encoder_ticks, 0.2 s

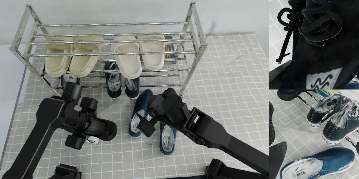R joints 52 68 61 -27 6 -2, 240 -16 233, 58 59 -56, 75 -66 9, 86. L joints -14 70 62 -75 15 -86, 191 203 159, 5 -28 -96, 94 -30 13, 72. Camera -20 37 864, 47 -2 -88, -4 -100 0
2639,2824,2739,1742,2113,2026,86,1892,2842,2752,1192,2218,1071,72

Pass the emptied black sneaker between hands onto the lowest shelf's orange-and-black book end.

2785,2945,2821,1736,2083,1903,86,1892,2842,2752,1192,2218,1071,32
